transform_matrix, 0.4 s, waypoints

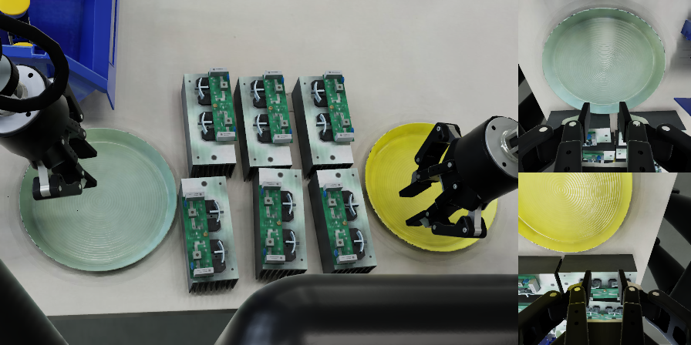R 281 -136 105, -2 27 -96, -100 -7 0, 34. L 324 247 106, 0 -37 -93, 100 1 0, 34. Camera -4 201 850, 39 -18 -90, -6 -98 17
right matrix: 0.068 -0.997 -0.022 0.281 -0.960 -0.071 0.271 -0.136 -0.272 0.003 -0.962 0.105; gripper: 0.034
left matrix: -0.010 1.000 0.004 0.324 0.930 0.011 -0.368 0.247 -0.368 0.000 -0.930 0.106; gripper: 0.034

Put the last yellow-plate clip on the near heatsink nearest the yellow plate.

right matrix: 0.020 -1.000 -0.009 0.327 -0.930 -0.022 0.367 -0.210 -0.367 0.001 -0.930 0.105; gripper: 0.033
left matrix: -0.009 1.000 0.004 0.324 0.930 0.010 -0.368 0.247 -0.368 0.001 -0.930 0.106; gripper: 0.033
